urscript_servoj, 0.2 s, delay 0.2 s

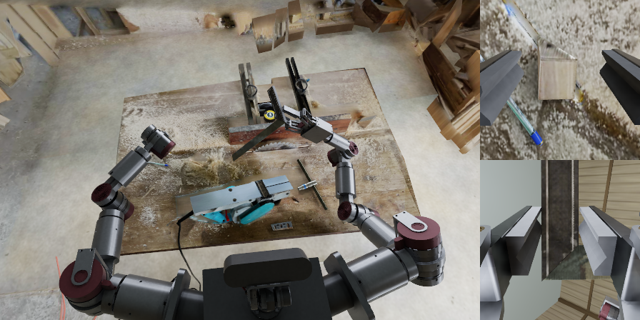R joints 140 -88 -48 -46 97 92 3, 518 -144 427, 17 82 55, 6 54 -84, 30. L joints 12 73 -21 -45 -48 78 -83, 672 385 73, 43 18 -88, 60 -79 13, 61. Camera -88 44 1210, 49 -3 -87, -10 -99 -2
servoj([2.4441, -1.5391, -0.8434, -0.7942, 1.7013, 1.6045, 0.0572]) # right
rq_move(163) # right
servoj([0.2118, 1.2656, -0.3583, -0.7878, -0.8408, 1.3683, -1.4418]) # left
rq_move(65) # left

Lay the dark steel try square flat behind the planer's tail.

servoj([2.4418, -1.5399, -0.8434, -0.7936, 1.7034, 1.6038, 0.0554]) # right
rq_move(255) # right
servoj([0.1387, 1.3131, -0.3927, -0.8738, -0.8565, 1.3287, -1.5156]) # left
rq_move(63) # left
